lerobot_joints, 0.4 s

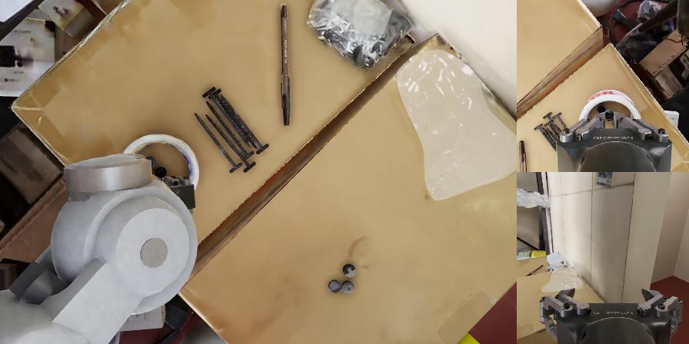R joints -105 57 71 134 42 -33 -22, 420 -342 180, 93 26 -28, 27 -96 1, 102. L joints 137 52 -79 -84 8 -39 54, 550 222 35, 6 0 -100, -8 100 -1, 14. Camera 593 151 720, -3 -7 -100, 2 -100 7
{"right_j1.pos": -105.0, "right_j2.pos": 57.3, "right_j3.pos": 71.0, "right_j4.pos": 133.6, "right_j5.pos": 42.1, "right_j6.pos": -33.3, "right_j7.pos": -22.5, "right_grip.pos": 100, "left_j1.pos": 137.5, "left_j2.pos": 51.6, "left_j3.pos": -79.5, "left_j4.pos": -84.0, "left_j5.pos": 7.6, "left_j6.pos": -39.1, "left_j7.pos": 54.2, "left_grip.pos": 14}

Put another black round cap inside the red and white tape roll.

{"right_j1.pos": -105.0, "right_j2.pos": 57.3, "right_j3.pos": 71.0, "right_j4.pos": 133.6, "right_j5.pos": 42.1, "right_j6.pos": -33.3, "right_j7.pos": -22.5, "right_grip.pos": 100, "left_j1.pos": 138.3, "left_j2.pos": 52.4, "left_j3.pos": -78.2, "left_j4.pos": -83.3, "left_j5.pos": 9.1, "left_j6.pos": -38.4, "left_j7.pos": 52.0, "left_grip.pos": 0}
